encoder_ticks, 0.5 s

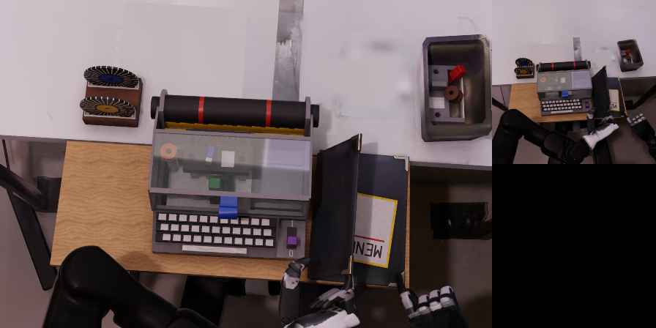R joints 8 -38 26 10 -82 5 -59, 320 -296 -16, 70 47 -54, 34 44 83, 53, tips -29 84 163, -32 154 177, -34 100 113, -51 109 108, -69 116 101. L joints -65 7 -97 -21 116 -11 -56, 334 -146 127, 100 -4 -5, -5 -97 -26, 53, tips -11 100 154, -11 177 147, 8 124 97, 22 122 94, 44 125 93. Camera 157 -28 1267, 28 -1 -96, -2 -100 0
2136,1619,2347,2164,1114,2104,1373,53,-29,84,163,-32,154,177,-34,100,113,-51,109,108,-69,116,101,1303,2131,944,1814,3373,1922,1413,53,-11,100,154,-11,177,147,8,124,97,22,122,94,44,125,93

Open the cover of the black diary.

2142,1624,2329,2161,1096,2082,1392,59,-29,85,163,-32,153,177,-34,100,113,-51,109,108,-69,116,101,1277,2190,917,1745,3367,1944,1385,59,-11,100,154,-11,177,147,8,124,97,22,122,94,44,125,93
